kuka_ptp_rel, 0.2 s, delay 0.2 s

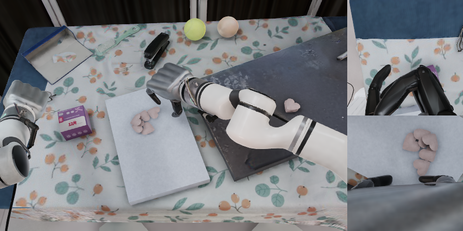R joints 56 -123 66 -74 -161 -33 21, 437 100 66, -19 19 -96, 66 75 2, 44, tips -14 92 126, -24 130 141, -27 82 85, -45 82 84, -55 84 61. L joints -74 -69 29 -117 3 74 50, 371 417 105, -13 11 -99, 99 -2 -13, 53, tips 32 86 125, 48 131 135, 39 81 78, 58 80 75, 65 81 52. Camera 21 16 740, 50 8 -86, 4 -100 -7

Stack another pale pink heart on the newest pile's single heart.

R: PTP_REL {A1 2.74, A2 0.15, A3 -1.51, A4 2.63, A5 -1.96, A6 0.86, A7 5.96}
R: GRIP(44.0)
L: GRIP(55.5)
